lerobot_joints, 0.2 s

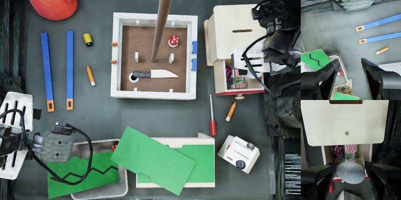R joints -27 -20 38 -3 76 63, 102 -276 140, 1 -11 -99, 4 -99 11, 50. L joints -13 -22 26 -1 85 -4, -50 243 208, 0 0 -100, 98 -17 0, 42. Camera -2 3 701, 3 -3 -100, 0 -100 3
{"right_j1.pos": -27.2, "right_j2.pos": -20.3, "right_j3.pos": 38.3, "right_j4.pos": -2.8, "right_j5.pos": 75.5, "right_j6.pos": 62.6, "right_grip.pos": 78, "left_j1.pos": -13.3, "left_j2.pos": -21.9, "left_j3.pos": 25.7, "left_j4.pos": -0.5, "left_j5.pos": 85.4, "left_j6.pos": -3.8, "left_grip.pos": 65}

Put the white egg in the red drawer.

{"right_j1.pos": -26.8, "right_j2.pos": -18.6, "right_j3.pos": 40.9, "right_j4.pos": -2.9, "right_j5.pos": 71.4, "right_j6.pos": 63.1, "right_grip.pos": 62, "left_j1.pos": -13.3, "left_j2.pos": -21.9, "left_j3.pos": 25.7, "left_j4.pos": -0.5, "left_j5.pos": 85.4, "left_j6.pos": -3.8, "left_grip.pos": 66}
